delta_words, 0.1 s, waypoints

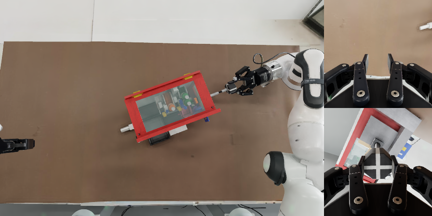R 330 777 208, -93 4 -37, 34 51 -80, 45. L -399 546 -31, -1 100 0, 100 1 7, 40. Camera 890, 2 99 14, 100 -2 0

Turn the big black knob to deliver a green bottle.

R right 7 up 2 away 2 tipnear 30 cw 1 tipright 11 close 40 L right 0 tipaway 0
